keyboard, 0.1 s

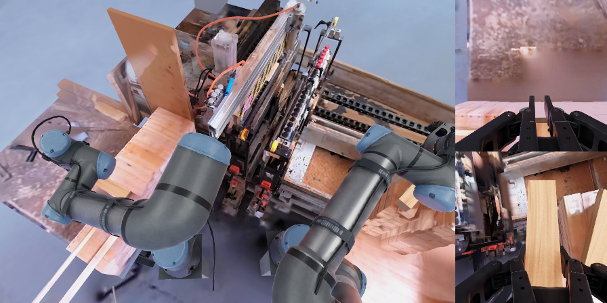R 520 733 351, 6 96 29, 78 14 -60, 43. L -559 884 401, -24 96 13, 47 0 88, 15. Camera 1172, -2 87 49, 100 2 0

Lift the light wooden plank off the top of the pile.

R> a25 r5 w11 k3 q3 j5 x40 L> d9 s4 x1
